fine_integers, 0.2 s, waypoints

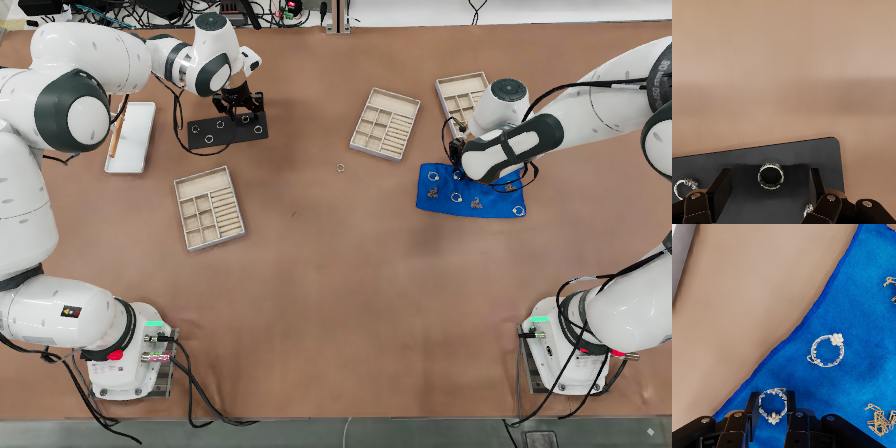R 422 -333 17, 0 0 -100, -85 -53 0, 27. L 622 293 16, 0 0 -100, 1 -100 0, 67. Camera -113 14 1035, 35 1 -93, -1 -100 -1
42212,-33277,1688,27513,-15164,-75,2654,62227,29267,1649,-31373,-211,71,6735

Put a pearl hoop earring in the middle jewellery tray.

42608,-32491,4634,27661,-14843,-64,11,62220,29279,1641,-31372,-213,74,6761
